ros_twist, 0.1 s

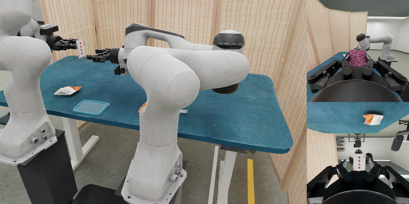R 430 240 200, -4 100 -2, -100 -4 0, 80. L 422 313 241, 5 -100 0, -100 -5 1, 53. Camera -536 -428 576, 82 30 -50, 34 -94 0

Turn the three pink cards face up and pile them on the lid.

right_twist: {linear: {x: 0.000, y: 0.000, z: 0.000}, angular: {x: 0.00, y: 0.00, z: 0.00}}
right_gripper: {position: 0.080}
left_twist: {linear: {x: 0.000, y: 0.000, z: 0.000}, angular: {x: 0.00, y: 0.00, z: 0.00}}
left_gripper: {position: 0.053}
